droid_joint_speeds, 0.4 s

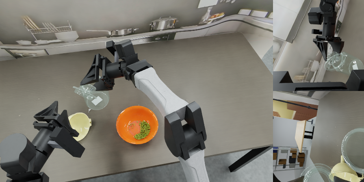R joints 19 131 120 -24 -52 47, 473 103 216, 22 91 -35, 17 -39 -91, 59. L joints 2 52 40 5 31 65, 346 181 290, 87 -48 -9, -30 -37 -88, 39. Camera -1 2 824, 57 -10 -82, -17 -99 0

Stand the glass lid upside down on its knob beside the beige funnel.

[-0.01, -0.13, -0.52, 0.77, -0.24, 0.75, 0.75, 0.12, 0.15, 0.02, 0.23, 0.51, 0.50, 0.46]
